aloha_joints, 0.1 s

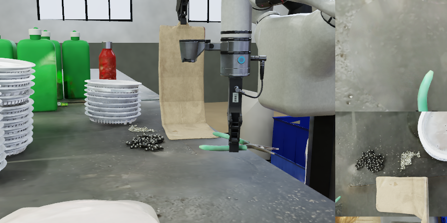R joints 71 38 -99 -74 -56 -119 233, 273 -208 324, 2 28 -96, -8 -96 -28, 9. L joints -44 -68 107 98 100 105 -206, 301 269 58, -1 0 -100, -34 -94 1, 16. Camera 590 927 253, -23 -96 -18, -97 23 0
[-0.770, -1.189, 1.875, 1.718, 1.749, 1.830, -3.603, 0.26, 1.247, 0.661, -1.728, -1.295, -0.982, -2.077, 4.063, 0.15]

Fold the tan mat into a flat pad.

[-0.770, -1.189, 1.875, 1.718, 1.749, 1.830, -3.603, 0.00, 1.359, 0.702, -1.838, -1.364, -0.925, -1.925, 4.170, 0.00]
